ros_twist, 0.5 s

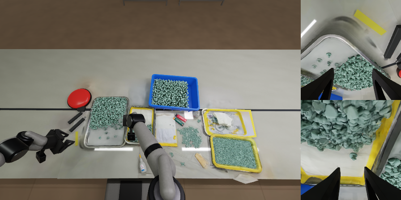R 560 -70 55, 30 -1 -95, 0 100 -1, 34. L 433 261 125, 27 -22 -94, 64 76 1, 54. Camera 338 -176 791, 45 0 -89, 1 -100 0

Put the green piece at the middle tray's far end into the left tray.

right_twist: {linear: {x: 0.010, y: 0.004, z: -0.015}, angular: {x: 0.00, y: 0.00, z: 0.00}}
right_gripper: {position: 0.034}
left_twist: {linear: {x: 0.003, y: -0.002, z: 0.004}, angular: {x: 0.00, y: 0.00, z: 0.00}}
left_gripper: {position: 0.055}
